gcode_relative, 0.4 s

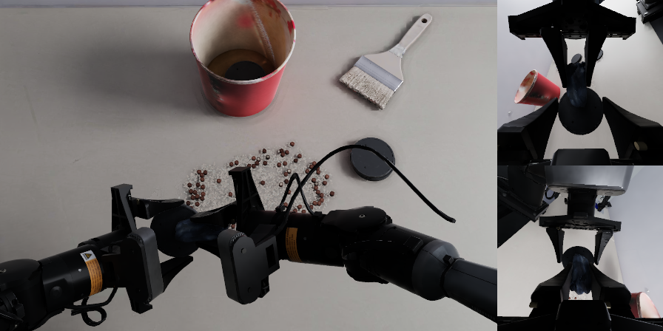R 199 54 176, 21 84 -50, 80 15 59, 26. L 202 92 153, 46 -71 -53, -82 -11 -57, 73. Camera -2 -8 850, 40 1 -92, 0 -100 -1

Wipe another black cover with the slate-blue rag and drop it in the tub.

T1 G91 G1 X1.1 Y2.0 Z-3.2 A0.1 B0.1 C0.2 S0.0
T2 G91 G1 X0.1 Y0.7 Z0.0 A0.0 B0.0 C0.0 S32.6
